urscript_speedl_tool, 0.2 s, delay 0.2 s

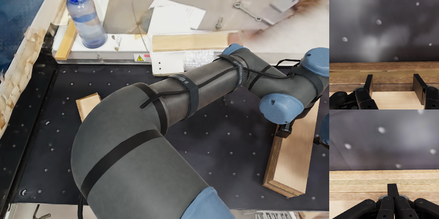R 488 658 248, -16 98 8, -43 1 -90, 0. L 386 662 300, 14 99 -7, 44 0 90, 57. Camera 752, -2 87 49, 100 2 0

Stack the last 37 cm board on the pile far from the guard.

speedl(in_tool([0.053, 0.002, -0.089, -0.02, -0.04, 0.00]), a=5) # right
rq_move(136) # right
speedl(in_tool([0.067, 0.006, -0.078, -0.01, -0.01, 0.03]), a=5) # left
rq_move(0) # left
